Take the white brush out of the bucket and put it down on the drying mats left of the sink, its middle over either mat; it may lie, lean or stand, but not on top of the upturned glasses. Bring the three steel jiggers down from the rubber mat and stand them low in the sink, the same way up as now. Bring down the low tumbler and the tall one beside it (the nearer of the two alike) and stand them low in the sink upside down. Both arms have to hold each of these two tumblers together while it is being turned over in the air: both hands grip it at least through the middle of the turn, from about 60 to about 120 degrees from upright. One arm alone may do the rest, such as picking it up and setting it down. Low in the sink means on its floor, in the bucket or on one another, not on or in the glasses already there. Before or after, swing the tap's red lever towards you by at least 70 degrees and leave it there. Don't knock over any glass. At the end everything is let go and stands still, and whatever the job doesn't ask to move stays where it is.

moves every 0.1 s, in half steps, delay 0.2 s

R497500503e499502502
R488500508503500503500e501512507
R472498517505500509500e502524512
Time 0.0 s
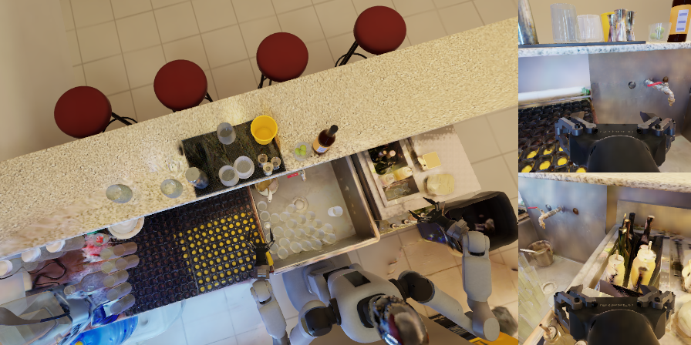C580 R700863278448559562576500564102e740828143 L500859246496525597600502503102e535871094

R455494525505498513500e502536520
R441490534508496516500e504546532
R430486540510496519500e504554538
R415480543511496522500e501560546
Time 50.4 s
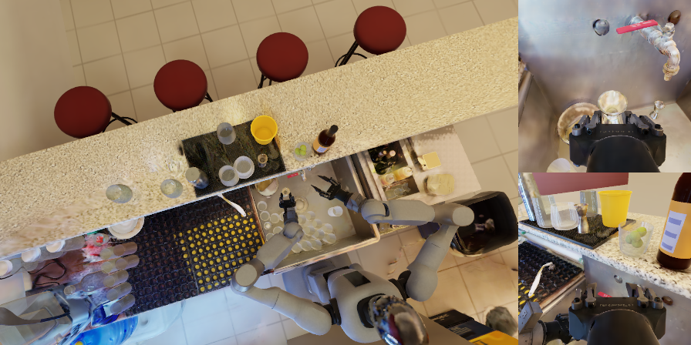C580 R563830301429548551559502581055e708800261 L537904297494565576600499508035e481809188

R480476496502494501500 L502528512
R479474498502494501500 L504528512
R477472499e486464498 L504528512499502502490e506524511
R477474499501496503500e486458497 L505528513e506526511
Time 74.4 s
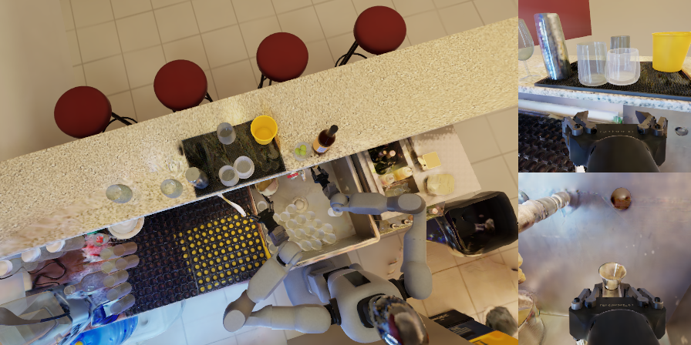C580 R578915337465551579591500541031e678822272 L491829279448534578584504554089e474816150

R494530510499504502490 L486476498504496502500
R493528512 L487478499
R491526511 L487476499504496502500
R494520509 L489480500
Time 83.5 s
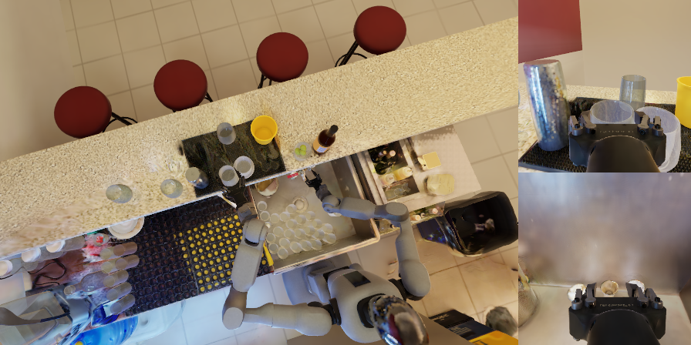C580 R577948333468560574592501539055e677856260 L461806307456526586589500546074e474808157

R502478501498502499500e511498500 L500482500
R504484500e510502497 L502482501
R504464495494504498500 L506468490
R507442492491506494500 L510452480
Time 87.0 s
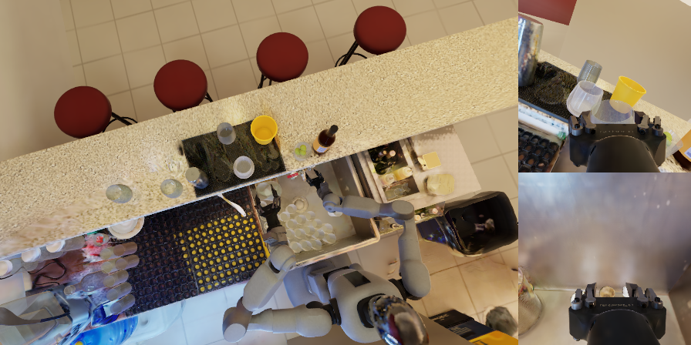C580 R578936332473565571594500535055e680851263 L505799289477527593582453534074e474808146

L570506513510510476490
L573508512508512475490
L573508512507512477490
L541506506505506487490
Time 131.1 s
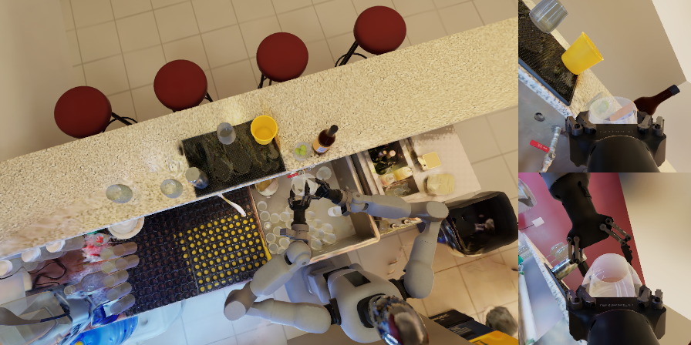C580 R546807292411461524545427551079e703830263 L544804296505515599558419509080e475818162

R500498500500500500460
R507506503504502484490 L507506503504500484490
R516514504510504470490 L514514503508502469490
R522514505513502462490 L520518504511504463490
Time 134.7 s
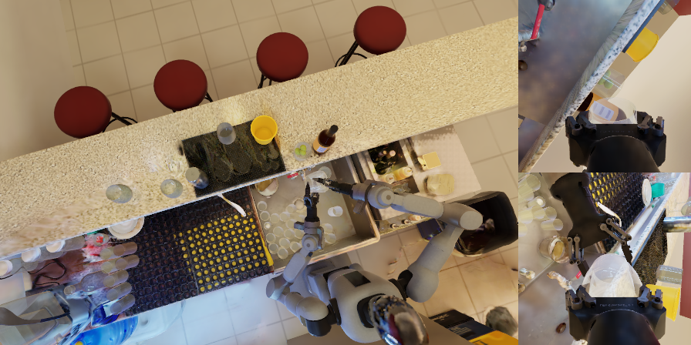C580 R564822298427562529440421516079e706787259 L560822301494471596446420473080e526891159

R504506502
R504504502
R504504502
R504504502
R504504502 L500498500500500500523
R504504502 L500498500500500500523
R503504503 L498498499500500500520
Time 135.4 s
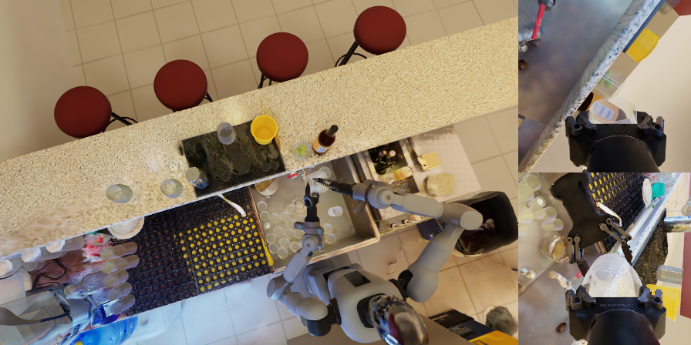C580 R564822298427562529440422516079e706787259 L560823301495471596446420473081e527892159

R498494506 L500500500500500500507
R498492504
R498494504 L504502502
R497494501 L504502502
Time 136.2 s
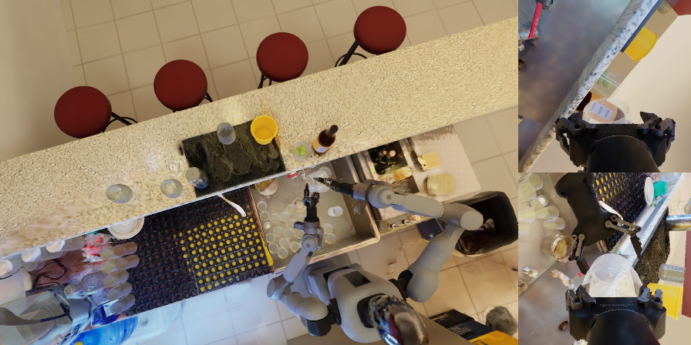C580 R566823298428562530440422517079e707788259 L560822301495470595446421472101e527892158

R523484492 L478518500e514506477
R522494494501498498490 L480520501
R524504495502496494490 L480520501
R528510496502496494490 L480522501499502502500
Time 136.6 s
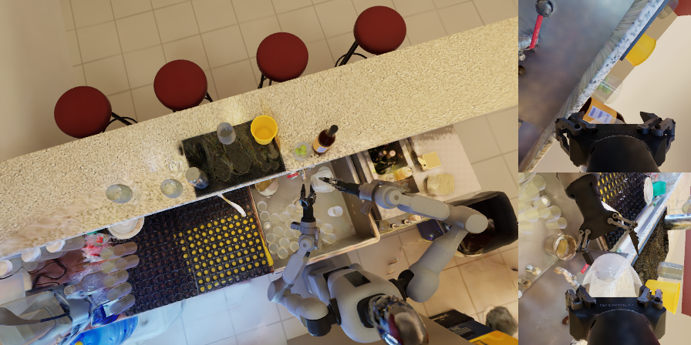C580 R571820298428563530439422517079e712788256 L556824300494470595446420472101e528892155

R527510498502496494490 L480522501
R522510498502498494490 L480522501
R520512499503498493490 L483520500498500504500
R520518498503496493490 L483520500498500506500
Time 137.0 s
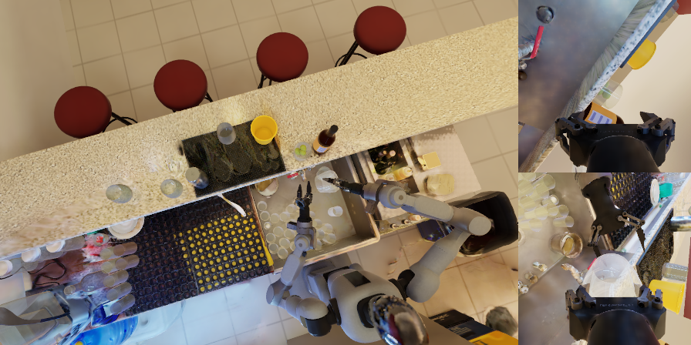C580 R576822298430565529436424514079e715788254 L552827300496470595446420472101e526892151

R522522500503496493490 L483520500498500506500
R522524498501496492490 L483520500500502506500
R519522497501496492490 L483520500500502506500
R518522499503496493490 L483520500499500508500
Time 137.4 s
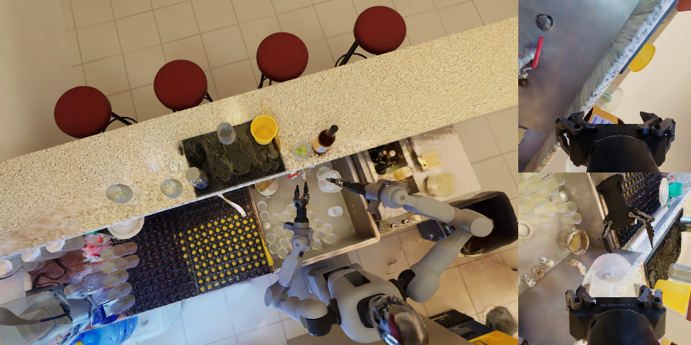C580 R581825298432567529432427512079e717789253 L550829300497470595449419472101e524890149

R520522499503496493490 L488518497498502510500
R520524499503496493490 L488518497497502512500
R520524499503496493490 L487518499499502513500
R519524497501496492490 L489518500500502511500
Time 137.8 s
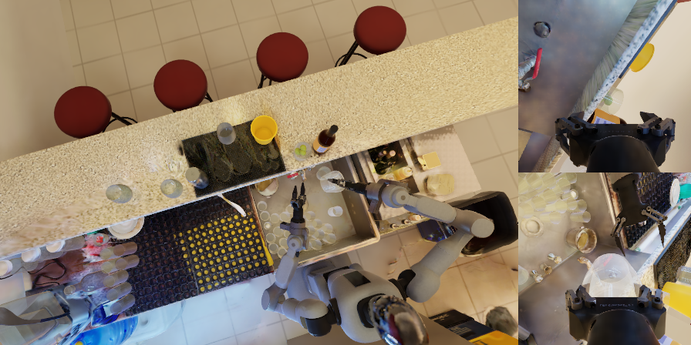C580 R584829299435570529429430508079e718789252 L547831299500469595454416473101e520888146

R518526499501496492490 L487518499498502510500e489492485
R516528498502496490490 L491516496497502512500
R516530498502496490490 L491514496499502513500
R514530497503496493490 L492516499499502513500
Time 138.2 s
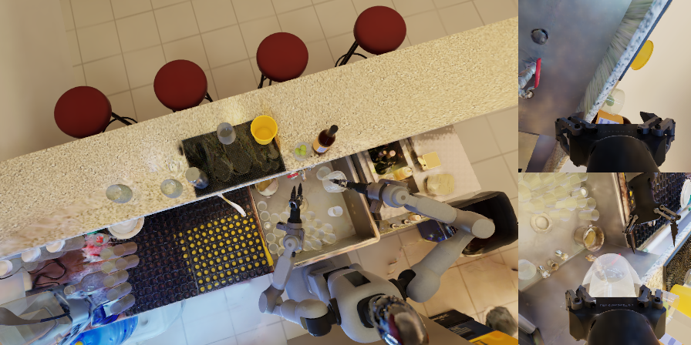C580 R588833300438573529425434506079e719790251 L545833299504469595460412473101e516886143

R516528498503496493490 L490516498498502510500
R514528497501496492490 L490514498498502510500
R510530496501496492490 L490514498500502511500
R510532496502494490490 L490514498499502513500
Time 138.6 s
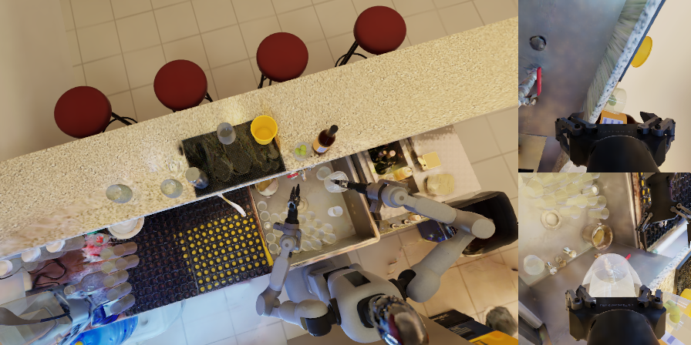C580 R591838300441575530422438503079e720791251 L544834298508469595466410474101e513884142

R510534496502494490490 L490516498499502513500
R510530497501496492490e498512506 L493514497500502511500
R507532494501496492490e497512507 L492516499498502510500
R503530493503496493490 L490516498499502513500
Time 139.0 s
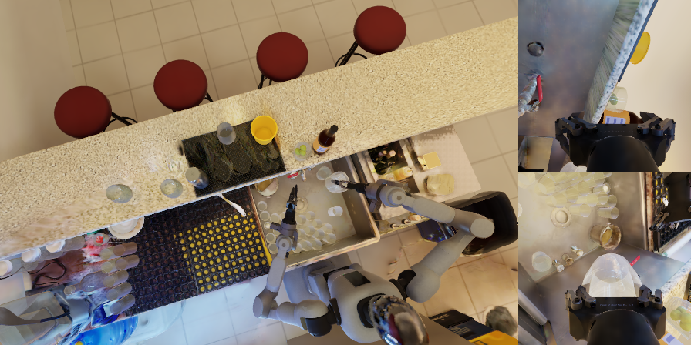C580 R594843301445578530418442500079e720791251 L543835297513469594473407474101e510881140

R502530494503494493490 L490514498499502513500
R505534493502494490490 L490516498497502512500
R504532495501496492490 L493514497500502511500
R502532494501496492490 L491514496500502511500
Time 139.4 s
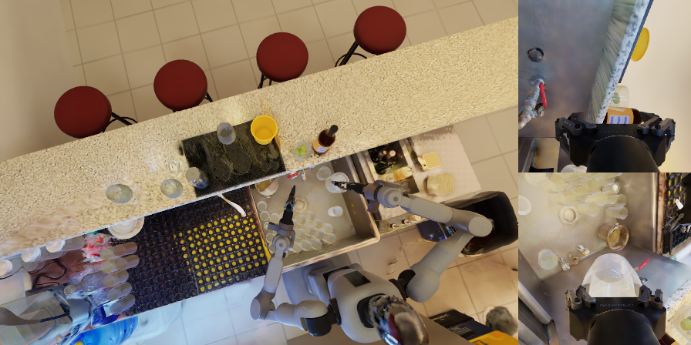C580 R595848301448580531415447497079e720793252 L542837297517470594480406474101e506878139

R500532494501494492490 L490516498498504510500
R499534493502494490490 L490514498499502513500
R500534494504496491490 L490514498499502513500
R500532494503496493490 L491514496498502510500
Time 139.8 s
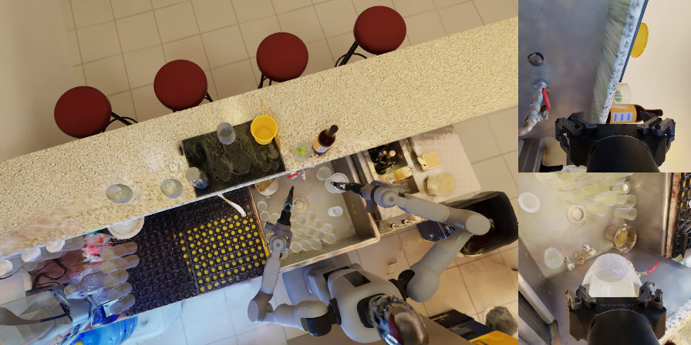C580 R596855301453582531412452493079e718793253 L541839296521472593488404474101e503875137

R499532491501496492490 L488514497500502511500
R499534493501496492490 L492514499499502513500
R499534493501496492490 L489516500499502513500
R500534494501496492490 L490512498500502511500e494492493
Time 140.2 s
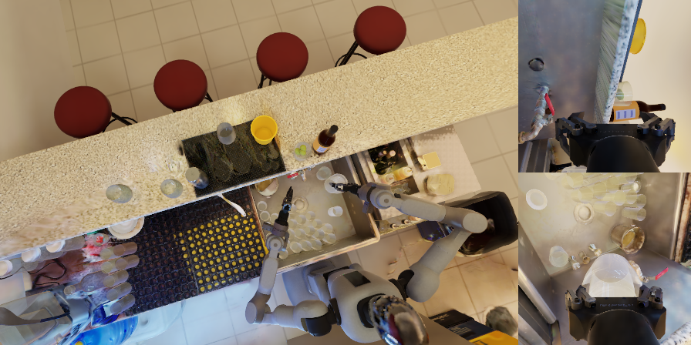C580 R597861301456584532410457491079e716794255 L540840295525473593495404473101e500872136

R498532495501494492490 L488510497500502511500e496494494
R498532495501496492490 L491512496498502510500
R498532495503496493490 L490514498497502512500
R500534496504496491490 L490514498499502513500
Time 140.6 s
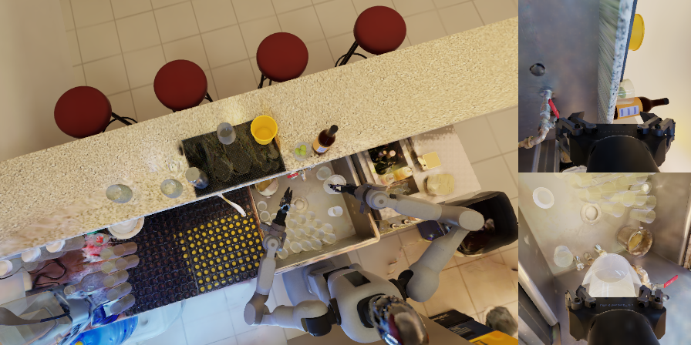C580 R597867301460586532408462488079e714794257 L538841295529475592502404473101e498870136

R499536493501496492490 L488512497499502513500
R499532493501496492490 L490512498500502511500
R500532496501496492490 L490510498500502511500
R500532496501496492490e485514511 L490514498500502511500
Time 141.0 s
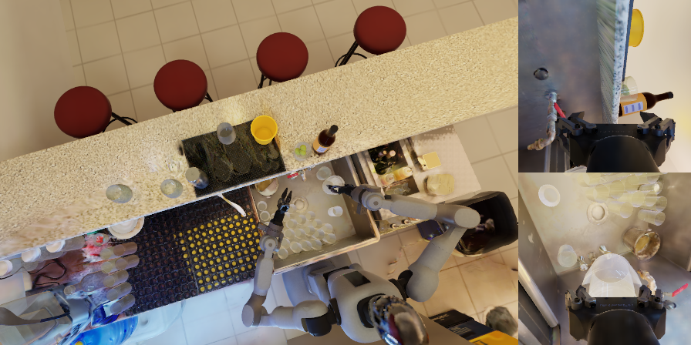C580 R597873301464587533407467485079e711795259 L537843294533477592510404473101e496867135

R500534496501496492490e485514511 L490510498499502513500
R498532495503496493490 L488510497499502513500
R500530496503496493490 L490508498500502511500
R500532494501496492490 L490510498500502511500
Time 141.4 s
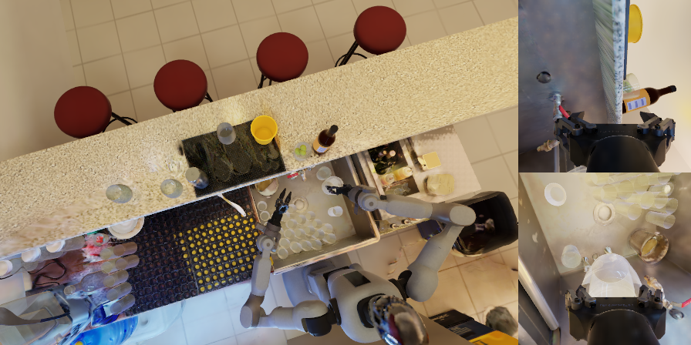C580 R597878301467588534406472482079e708797261 L536845293536480591517405472101e494864134

R500532494502496490490 L490510498500502511500
R500532496502496490490 L490510498500502511500
R500534496501496492490 L490510498501502513500
R501532498503496493490 L490510498500502511500
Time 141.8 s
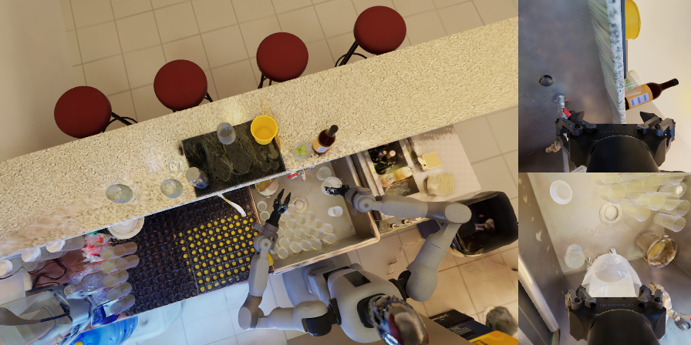C580 R597884301471589535405477480079e705798263 L535847293539482590524407472101e492861134

R499532497503496493490 L490510498500502511500
R498532495500498494490 L490510498499502513500
R499534497500498494490 L489510500499502513500
R501534498503496493490 L490510498500502511500
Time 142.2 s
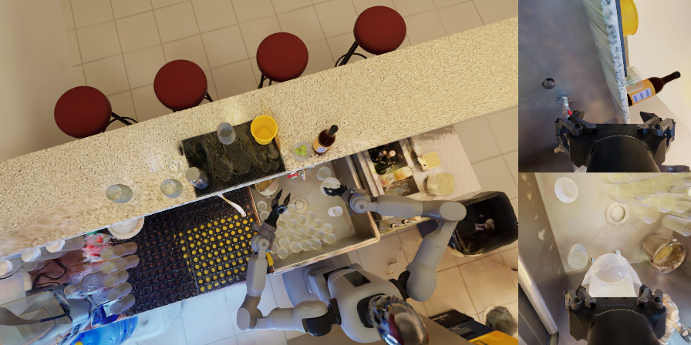C580 R597890301475590536404482477079e702799264 L534848292542485589531409471101e490859134

R499532497503496493490 L492510499500502511500
R498530495500498494490 L494510500500502511500
R498530499500498494490 L494510500500504511500
R498532499500498494490 L493510501499504513500
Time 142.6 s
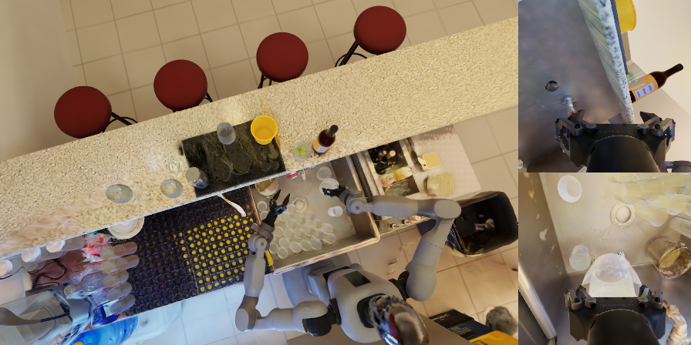C580 R597895301477590538404486475079e699800266 L533849292545488589537412470101e489857134

R498534499500496494490 L490510503499502513500
R499532497502496494490 L493510501500502511500e499498502
R498532499502498494490 L494512500500502511500e499500502
R497532497500498494490 L493508501500502511500
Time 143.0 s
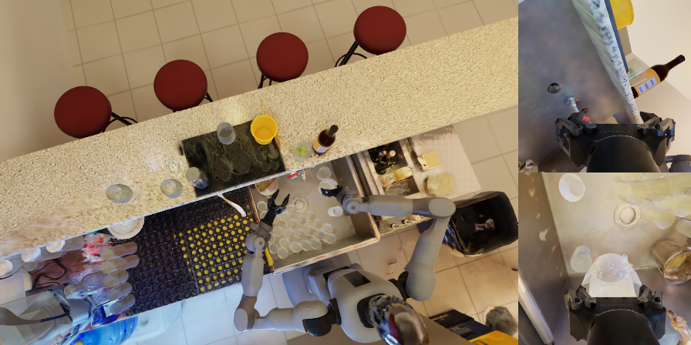C580 R596901302480590538404490474079e695802268 L532851292548492587544416468101e487854135

R498532499 L495506502500502511500
R497532501502498496490 L495508502500502511500
R497530501502498494490 L495510502500502511500
R496530498 L495510502500502511495
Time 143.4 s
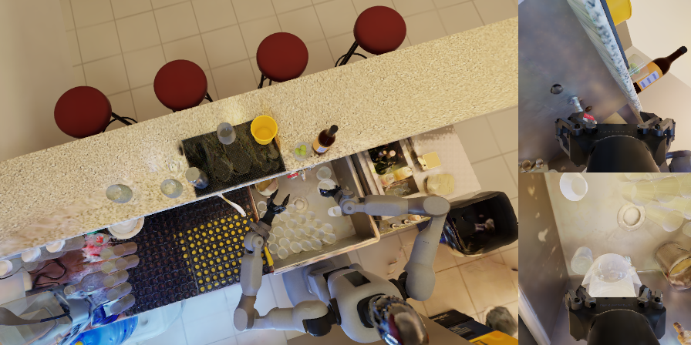C580 R596907302482590539404493473079e691805269 L532852292550495586550420467101e487854136

R497532501500498496490e485520505 L497510503500502511495
R497534501 L497510503499502513500
R496532500502498496490 L497508503499502513500
R494528500 L494508504500502511500
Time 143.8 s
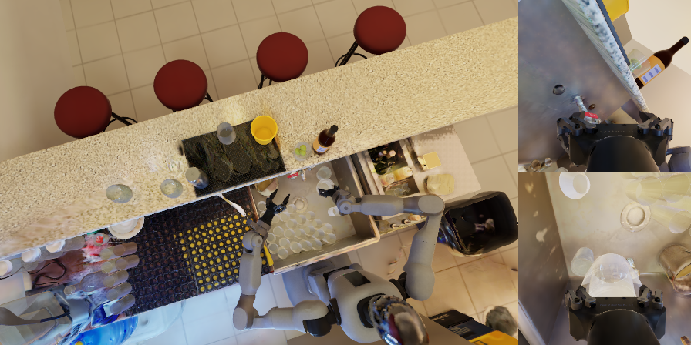C580 R596913303484591540404496472079e688808270 L532854292552499585555424466098e486853137

R496530498500498496490 L496510505500502511500
R497530501 L498510506500502511500e490482509
R495530502 L498508504500502511500e487480510
R495532502502498496490 L496510505499502513500
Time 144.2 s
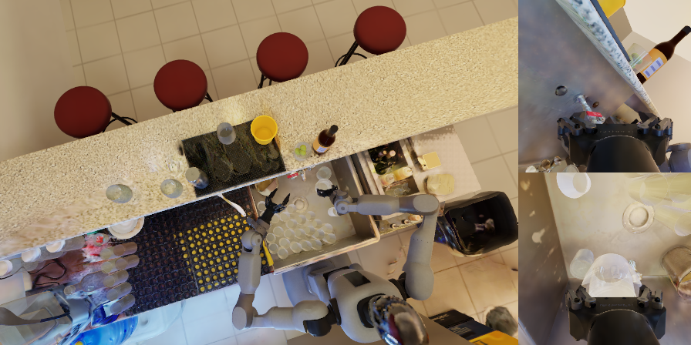C580 R595918304486590540404497471079e685811271 L532855293553503585560429464097e485851138

R495530502 L498510506500502511500
R496530500 L498508506500502511492
R497530503 L500510506500502511492
R495532502 L501508509500502511494
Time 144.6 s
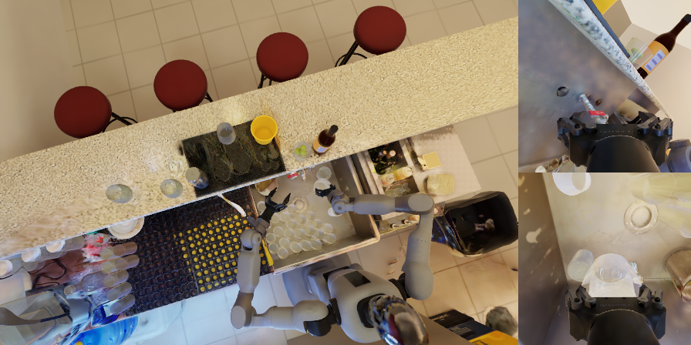C580 R594924305486590541404499471079e682814272 L532856294555507584565434463096e483849140

R494532504 L501508509500502511500e492486514
R495530502 L501508507500502511500e491484511
R495528502 L498508506499502513495
R494528504 L500508506500502511495
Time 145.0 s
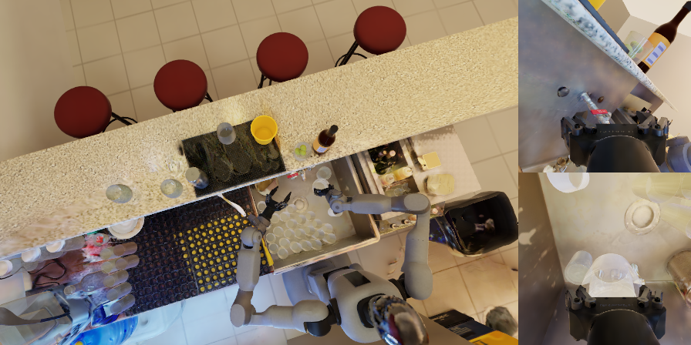C580 R593930306486590541404499471079e680817272 L533857295555511583570440461090e483848142

R494530504 L499508508500502511500
R494532504 L501510509500502511500
R493530501 L501508509500502511500
R494528504 L501508507500502511495e493484512
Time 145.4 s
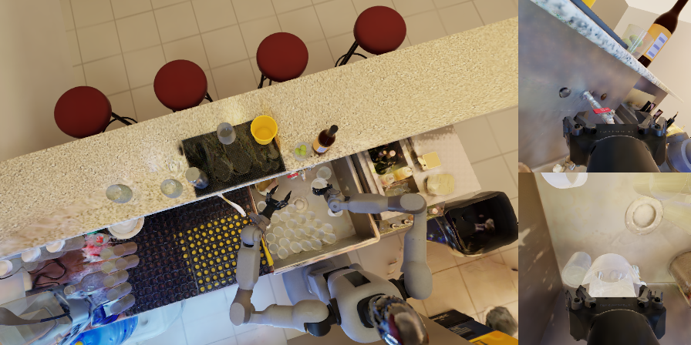C580 R591935308486590541404499471079e678820272 L533859296556515582574446460086e482847144

R494528504 L501508507500502511495e491482511
R494530504 L499510508499502513500
R495532502 L499510508499502513500
R494530504 L499508508500502511500
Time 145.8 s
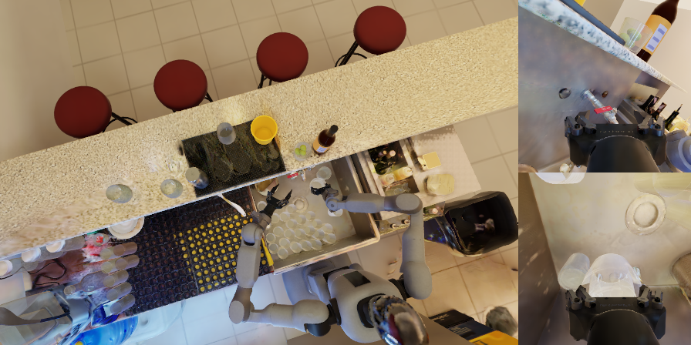C580 R590941309487590541404499471079e675823272 L534860298556519580577452458082e481845147

R494530504 L501508509501502509495
R492528503 L501508507500502511495
R495530502 L501510507500502511500e493484512
R494530504 L501508507500502511500e493480512
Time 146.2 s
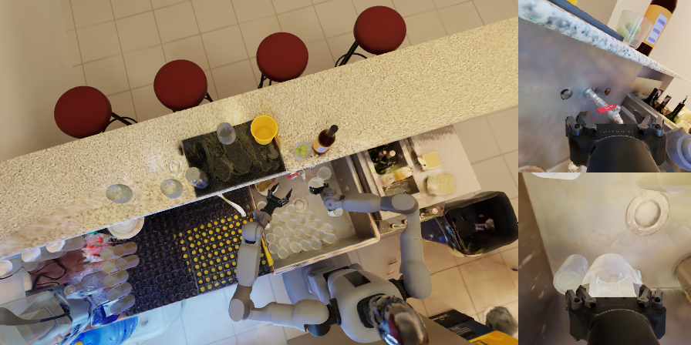C580 R589946311486590541404499471079e672827272 L535861299556524579580459456079e481845149

R495530502 L499508508500502511500
R495530502 L497508507500502511500
R495530502 L501508509500502511500
R495530502 L501510507500502511500
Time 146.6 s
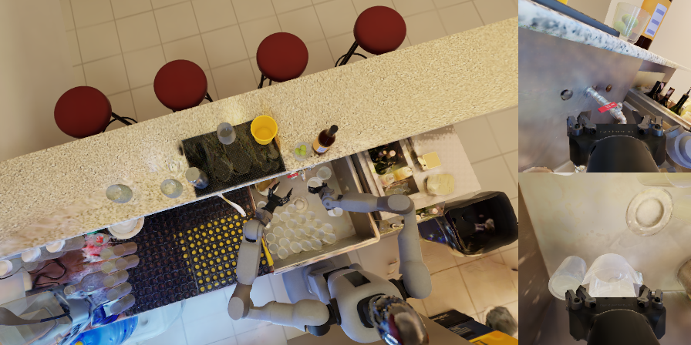C580 R588952312486590541404499471079e669830271 L535862301555528578582465454077e480843151

R496530500e490530492 L501508507500502511500e495486513
R496530500e490532492 L501508507500502511500e493482512
R494530498 L499506508500502511491
R494528500 L499508508500502511491
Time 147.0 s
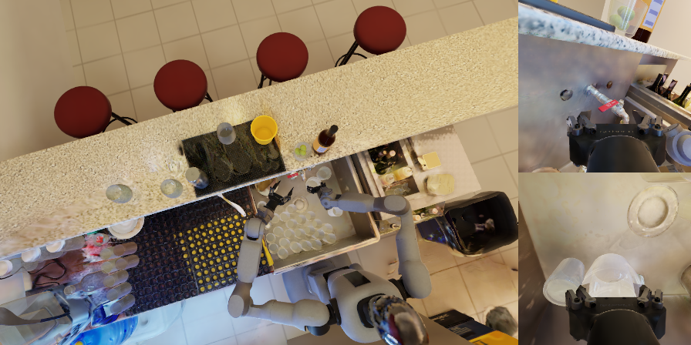C580 R587957313487590541404499470079e667835270 L537864302555532577583472452077e479842154

R492530499 L499510508500502511494
R496532500 L501510507500502511500
R496530498 L501508507500502511500e495484513
R499526497 L503506508500502511495e495480513
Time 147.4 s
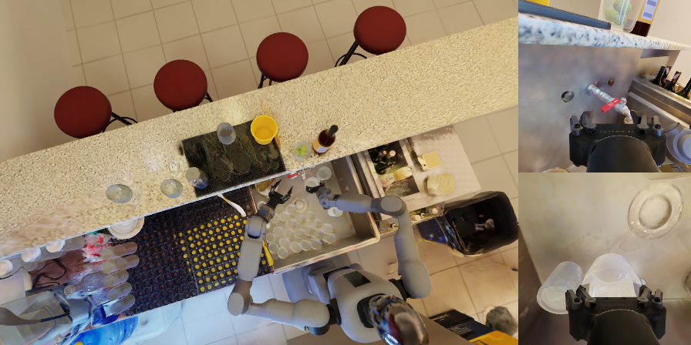C580 R586963314486590541404499471079e665839269 L537865303553536577584479451069e479841156

R500524496e497528490 L497506507500502511495
R500522496e500528489 L498508506500502511500
R499522493 L500508506501500509500
R499518497 L502506505500500506500
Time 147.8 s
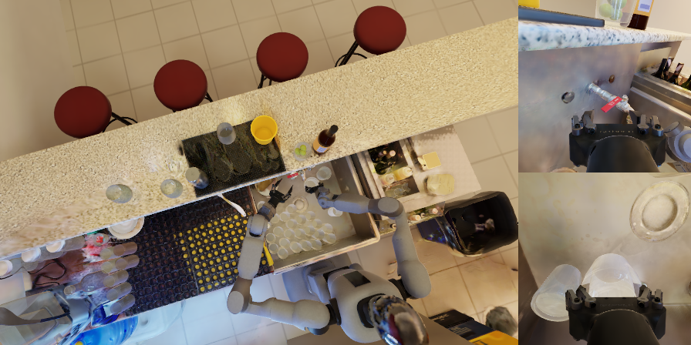C580 R586968314487590541405499470079e664843267 L537866305552540576585486449065e478839159

R494514498 L505506504500502506500e496484509
R495512496 L502504505500502506500e494480509
R497512497 L496504505500500506495
R498512495 L494504504500500506495
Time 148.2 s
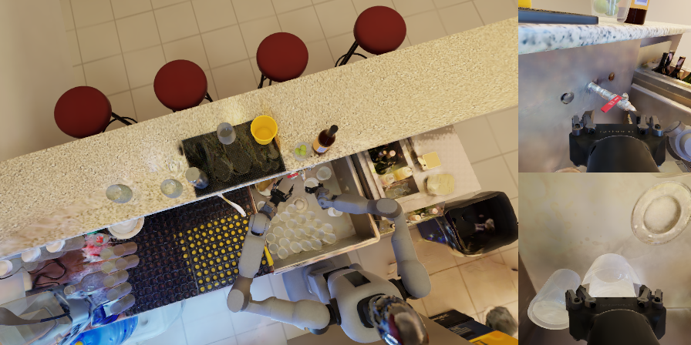C580 R586971314487590541404499471079e663846266 L539867306551542575585490448065e478838161

R498512495e501520492 L497506503
R498512495e502522490 L498504504500500504500
R499512493 L498506504e496484505
R501510498 L500504504500500504500e495482507
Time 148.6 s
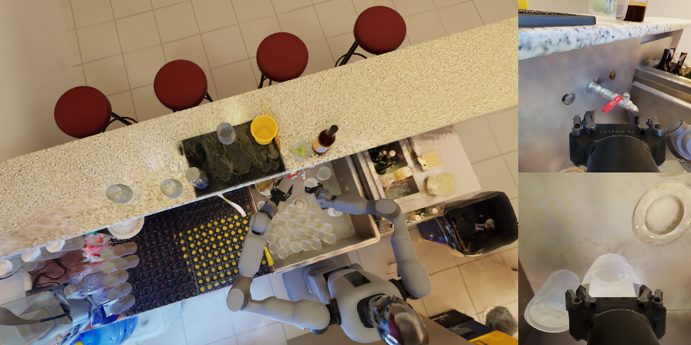C580 R586973314487590541405499470079e663848265 L538868306550544575585493448061e478836162

R496510498 L497504503500502506500
R495510496 L497504503500502506500
R494510493 L498504504
R496512494 L499506502498500504500
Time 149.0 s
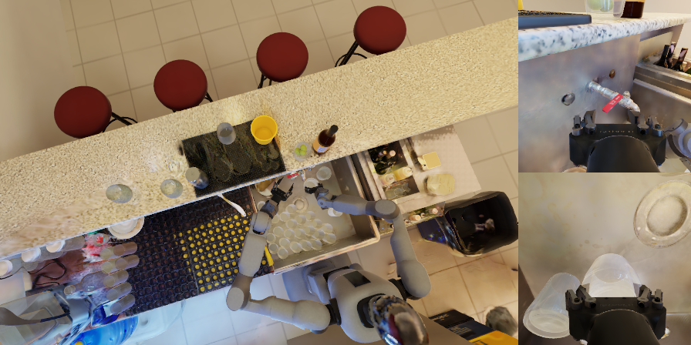C580 R587975314487590541404499471079e663850264 L539868307549545575584497447061e477834163

R495512496e499518491 L498506504500500506500
R498510495e502518490 L498504504e496482505
R498506495 Le497484503
L496502500
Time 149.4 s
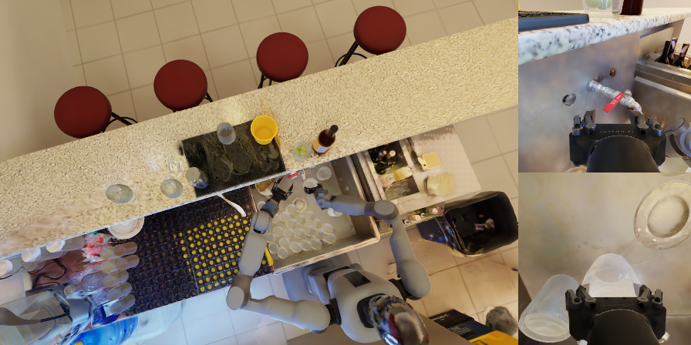C580 R586977314487590541405500470079e662852263 L539869308548547574584499446061e478834164

L496502500
R497498497 L496502500
R497498497 L496502500
R497498497 L496502500
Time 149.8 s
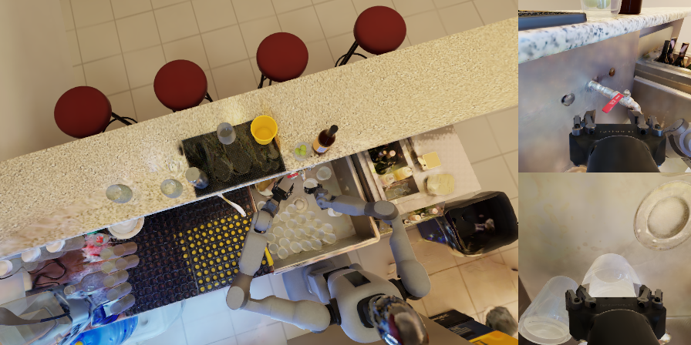C580 R586978314487590541404499471079e663853263 L539869308548547574584499446061e477832164

hold
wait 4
R500500500501500498524 L507502509
R500500500501500498524 L514504519
R498500499500498500522 L521506524
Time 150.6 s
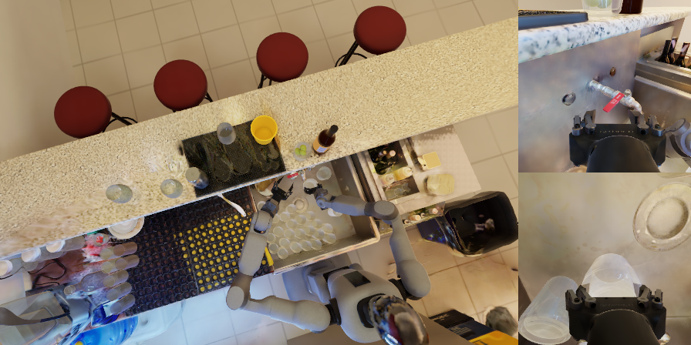C580 R586978314487590541404500470079e663853263 L539869308548547574584500446061e477832165

R503504499500500500508 L515504517
R506498496 L515504517
R507492494 L517504522e505492526
R504488491 L521506524e505492530
